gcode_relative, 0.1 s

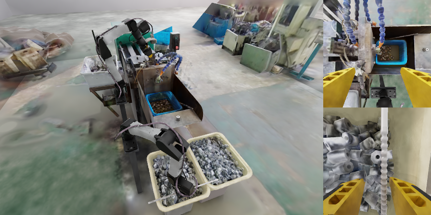R 255 -505 462, 32 2 -95, -3 -100 -3, 48. L 272 274 1058, 48 -1 -88, 0 -100 1, 94. Camera 0 -864 1490, 24 73 -64, 95 -31 0

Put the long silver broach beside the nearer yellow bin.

T1 G91 G1 X1.0 Y-0.3 Z12.7 A0.3 B0.3 C0.0 S49.0
